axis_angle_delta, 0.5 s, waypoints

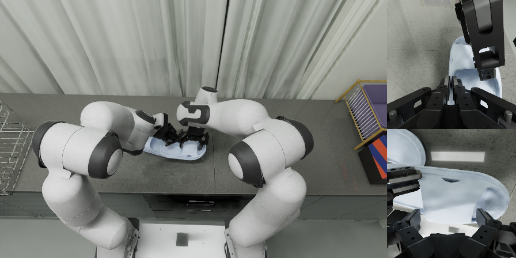R 370 -38 136, -37 24 -90, 0 -97 -26, 85. L 419 19 133, -1 -74 -68, -100 -3 4, 4. Camera -149 -36 1182, 51 -2 -86, -1 -100 1

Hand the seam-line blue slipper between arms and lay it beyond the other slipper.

right position: 3.2 -2.6 5.8; rotation: -0.11 0.32 -0.94 10.4; gripper: 8.5
left position: -0.2 1.0 0.1; rotation: 0.30 -0.87 0.39 0.8; gripper: 0.0
